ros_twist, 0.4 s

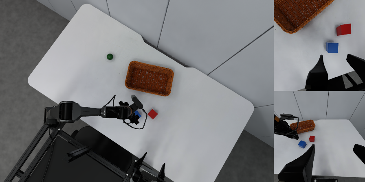R 117 -307 282, 88 3 -48, 2 -100 -2, 100. L 266 -71 145, 18 -9 -98, -31 -95 3, 69. Camera 211 -145 1432, 14 9 -99, 54 -84 0

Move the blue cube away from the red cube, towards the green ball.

right_twist: {linear: {x: 0.000, y: 0.000, z: 0.000}, angular: {x: 0.00, y: 0.00, z: 0.00}}
right_gripper: {position: 0.100}
left_twist: {linear: {x: -0.019, y: -0.031, z: -0.061}, angular: {x: 0.05, y: 0.03, z: -0.04}}
left_gripper: {position: 0.068}
